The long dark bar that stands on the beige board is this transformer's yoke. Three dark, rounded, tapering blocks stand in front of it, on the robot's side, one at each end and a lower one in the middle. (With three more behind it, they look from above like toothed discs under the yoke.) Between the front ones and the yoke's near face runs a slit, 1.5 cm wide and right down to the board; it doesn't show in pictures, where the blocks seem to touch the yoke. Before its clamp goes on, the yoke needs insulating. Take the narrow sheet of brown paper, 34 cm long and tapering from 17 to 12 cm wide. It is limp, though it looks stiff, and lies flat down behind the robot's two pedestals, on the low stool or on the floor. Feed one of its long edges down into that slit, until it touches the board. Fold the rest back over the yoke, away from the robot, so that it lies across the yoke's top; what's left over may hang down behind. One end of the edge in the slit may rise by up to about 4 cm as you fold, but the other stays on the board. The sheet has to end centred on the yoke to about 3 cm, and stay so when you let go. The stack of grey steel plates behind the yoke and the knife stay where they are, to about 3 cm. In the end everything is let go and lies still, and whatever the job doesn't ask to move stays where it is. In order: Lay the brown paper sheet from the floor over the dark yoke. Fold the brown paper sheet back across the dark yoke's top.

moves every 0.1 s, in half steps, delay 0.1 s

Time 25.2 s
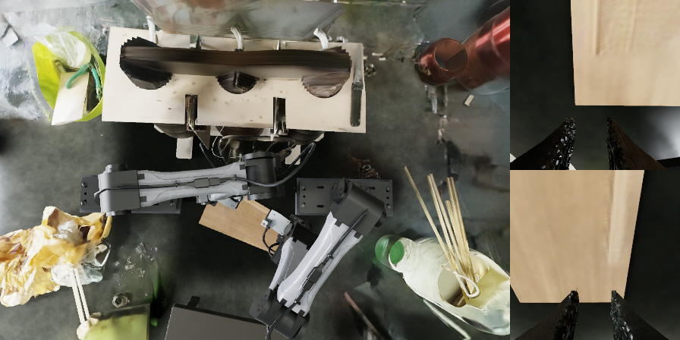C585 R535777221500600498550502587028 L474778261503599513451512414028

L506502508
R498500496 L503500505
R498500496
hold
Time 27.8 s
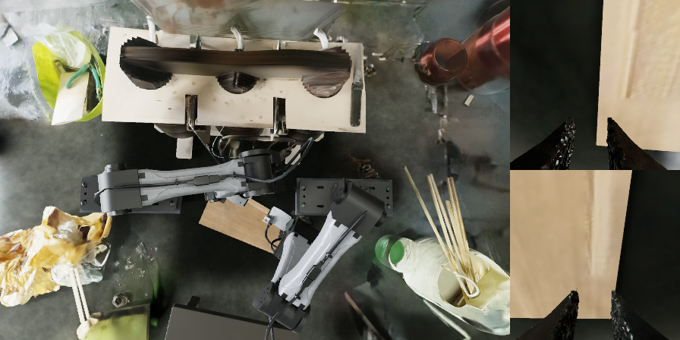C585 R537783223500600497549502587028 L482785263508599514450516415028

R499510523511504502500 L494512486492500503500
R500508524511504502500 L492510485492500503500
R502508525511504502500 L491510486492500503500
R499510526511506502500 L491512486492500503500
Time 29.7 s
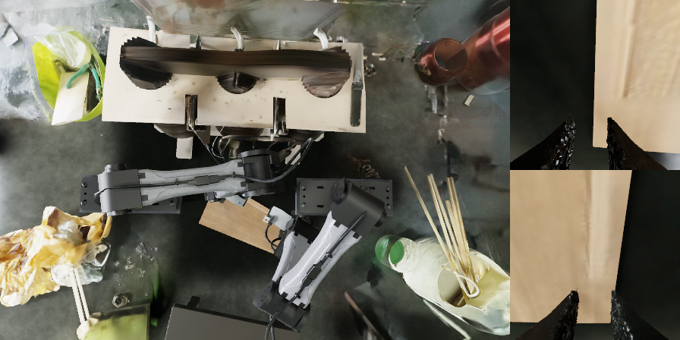C585 R538784225501600498548502587028 L480786263506599514450515415028

R489486501506504502500 L517476493494500498500
R486490498504504504500 L525480493494502495500
R488492505506506502500 L524482491494502495500
R491496516510506501500 L518486489493502496500
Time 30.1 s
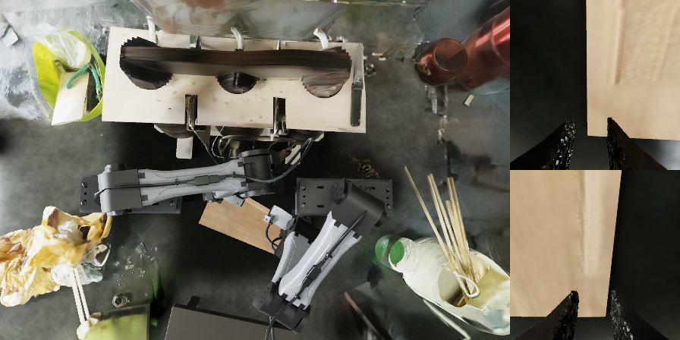C585 R538783225501600498548501587028 L479784263505599513449514415028

R494498516511506502500 L518490489493502496500
R494502516510506501500 L519494488493502496500
R491502513509504502500 L519494488493500496500
R491502510509504502500 L518492489493500496500
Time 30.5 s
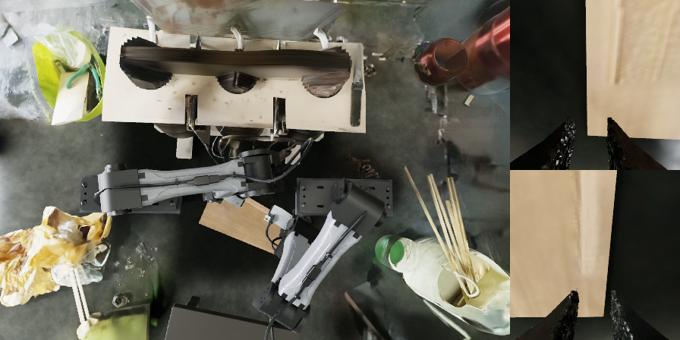C585 R538783225501600499549500587028 L479784263505599513449514415028

R491502510507504504500 L518494489493500496500
R491502510507506504500 L519494488493500496500
R489502509507504504500 L518494489493500496500
R489502509507504504500 L518492492493500496500
R491502508507504504500 L517492493496500496500
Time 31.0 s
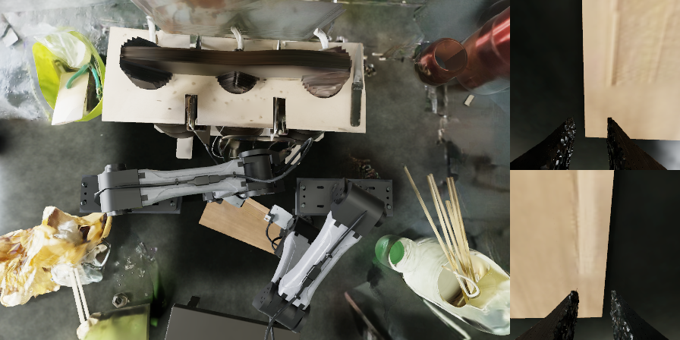C585 R538783226501600501549499587028 L479784262505599511449512415028

R492502503504504504500 L514494496
R491502498 L504496498
R494500495 L496498499
R497500495 L493498499
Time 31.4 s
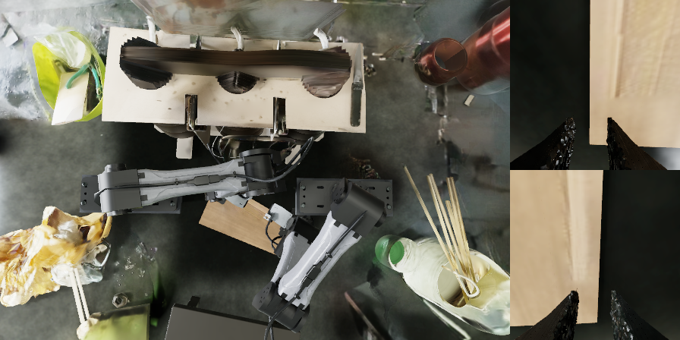C585 R537783227500600503550497587028 L482784261507599510449512415028

R497500495 L494498500
R497500495 L496498502
R497500495
R498498496
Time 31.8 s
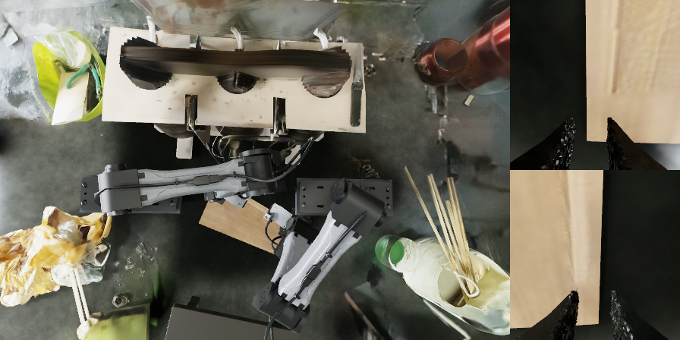C585 R537783227499600503551497586028 L481784261506599510449512415028

R498498496
hold
hold
hold
hold
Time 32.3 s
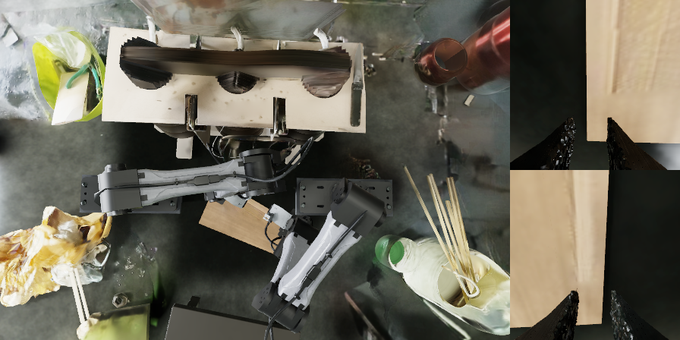C585 R537783226499600503551498586028 L481784261506599510449512415028

hold
R501504501 L500506500
R501506501 L500512500
R501508501 L501514501
R501508501 L501516501
R504508504 L499516501
R506506508 L493514499
R508506509 L489514498
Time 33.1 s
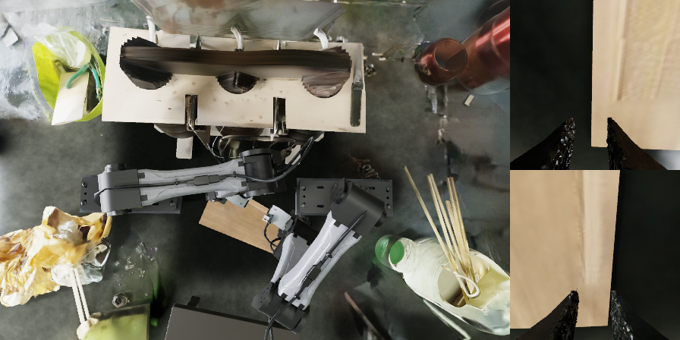C585 R536783225498600502551499586028 L482784262508599510449513415028

R509506511 L489514498
R508506512 L487514499
R506504511 L483512498
R508504512 L479510497
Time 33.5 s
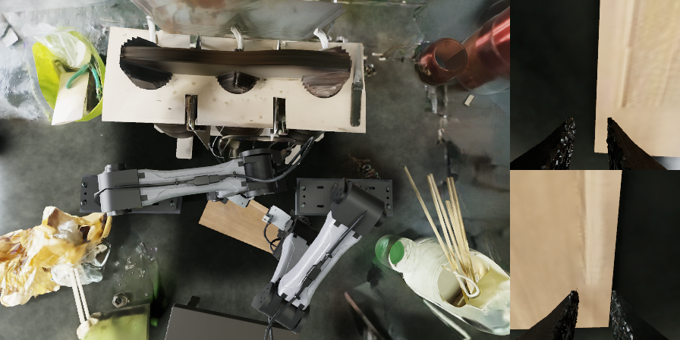C585 R536783225498600502551499586028 L484785262509599510450513415028

R508504512 L481506497
R508502512 L492502501
R506502508
R503500503
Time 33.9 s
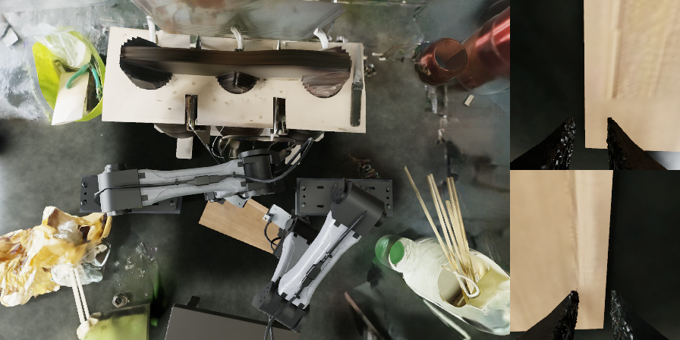C585 R537784226499600503551498586028 L481785261507599510450512414028

hold
hold
R501500501500500497471 L503500500500500500472
R501500501500500497471 L503500500500500500472
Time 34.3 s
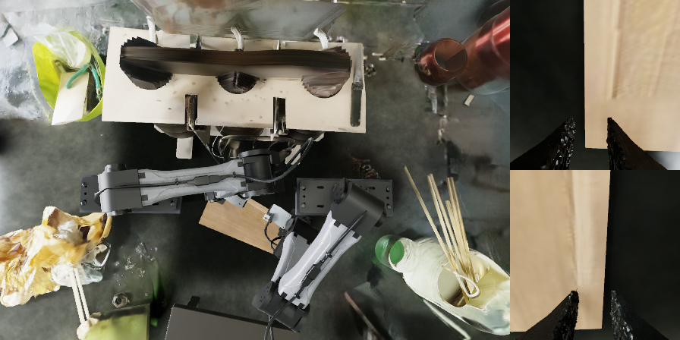C585 R537784226499600503551498586010 L481785261507599510450512414009

R501500501500500497490 L501500501500500500491
R503500500499498499492 L504500501500500500492
R503500500499498499492 L504500501500500500492
R503500500499500499492 L504500501500502500492
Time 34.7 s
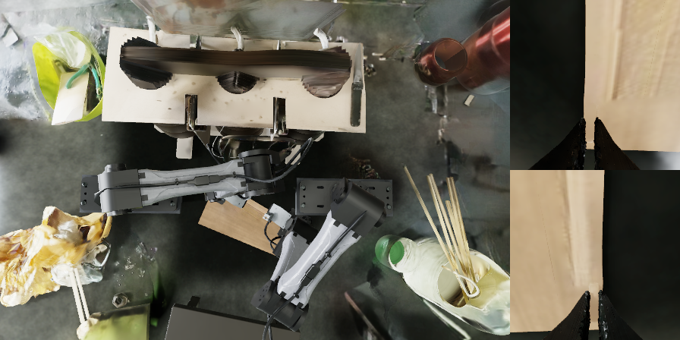C585 R537784227499600503551498586008 L480786261506599510449511414009

L504498501
L504498501
L504498501
L504498501
L504498501
L504498501
L504498501
L504498501
L504498501
L504498501
L504498501
L503498500
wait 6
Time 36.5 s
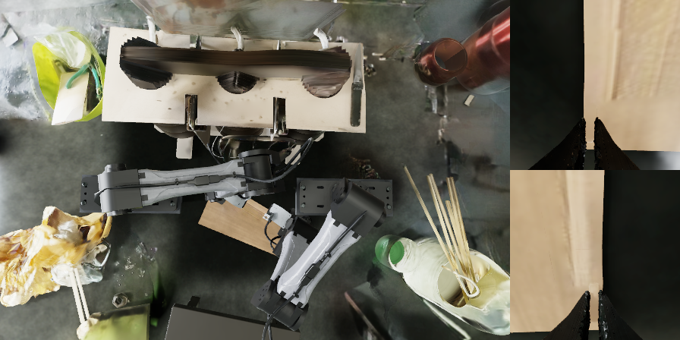C585 R537784227500600502551498586008 L481786261506599510449511415009

hold
R498492496 L500492497
R497484495 L500484494
R494470489 L495470488
R488456481 L492460485
R480446469 L487454478
R478442464 L483452474497498500492
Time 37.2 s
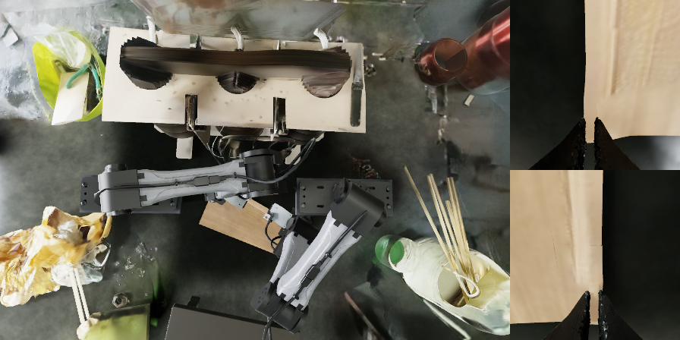C585 R537780227500600503551498586008 L480781260505599510449511415009

R480440466 L483450474
R480438469501498499492 L483450474496496499492
R486434471 L484444473494496500492
R487430472 L486440474494496500492
